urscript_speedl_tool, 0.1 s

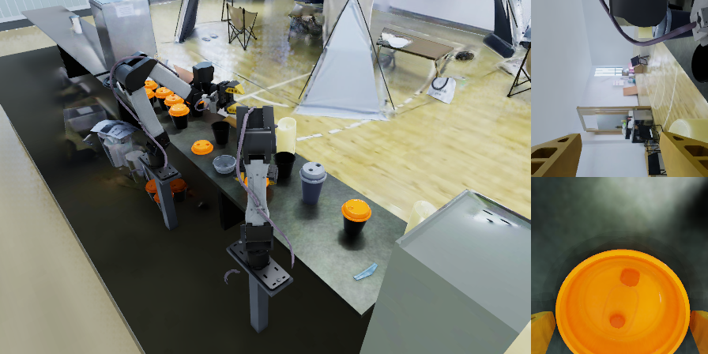R -33 822 1034, 3 97 25, 99 1 -15, 93. L -89 608 1231, 81 0 -59, 0 100 0, 56. Camera 852, 0 62 79, 100 0 0

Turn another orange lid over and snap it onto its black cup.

speedl(in_tool([-0.004, 0.000, -0.002, 0.00, 0.02, -0.01]), a=5) # right
rq_move(15) # right
speedl(in_tool([0.000, 0.000, 0.000, 0.00, 0.00, 0.00]), a=5) # left
rq_move(101) # left
